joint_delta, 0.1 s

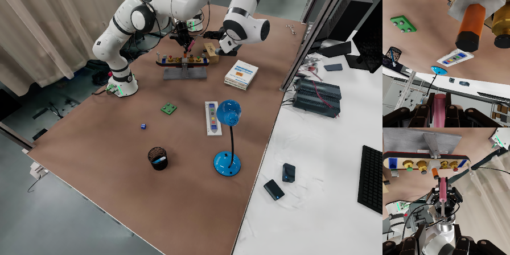R joints 17 47 -22 -48 57 38 66, 490 -281 385, -82 38 -42, -52 -79 31, 43. L joints -47 33 -27 -97 111 149 47, 332 -229 245, 64 -60 -48, 53 80 -30, 18. Camera 856 -1152 849, -28 52 -81, 88 47 -1

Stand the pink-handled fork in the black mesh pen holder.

R509482492472488509487500 L498521501528500508514482
